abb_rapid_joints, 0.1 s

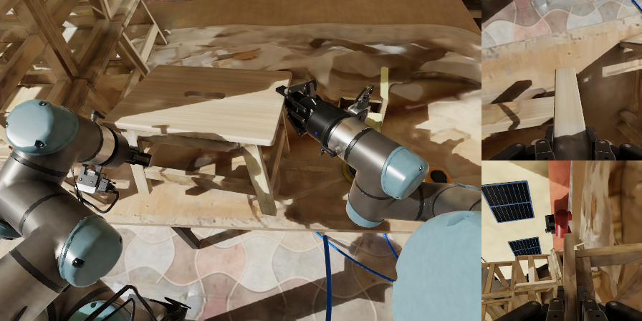R joints 95 -72 128 -224 -47 -88, 534 56 301, 66 74 -15, -23 0 -97, 17. L joints 69 -127 137 -120 -75 -13, 362 386 223, 40 14 -91, 5 98 17, 38. Camera 77 -3 761, 50 21 -84, 22 -97 -11
T_ROB_R: MoveAbsJ [94.9,-72.3,128.0,-224.0,-47.4,-88.1], vmax, fine, tool0;
T_ROB_R: g_MoveTo 16.6;
T_ROB_L: MoveAbsJ [69.1,-127.0,137.3,-119.7,-74.7,-13.2], vmax, fine, tool0;
T_ROB_L: g_MoveTo 38.3;

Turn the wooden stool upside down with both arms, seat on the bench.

T_ROB_R: MoveAbsJ [95.1,-75.1,126.2,-211.0,-47.4,-87.0], vmax, fine, tool0;
T_ROB_R: g_MoveTo 0.0;
T_ROB_L: MoveAbsJ [73.1,-120.7,127.5,-108.3,-78.7,-10.1], vmax, fine, tool0;
T_ROB_L: g_MoveTo 0.0;
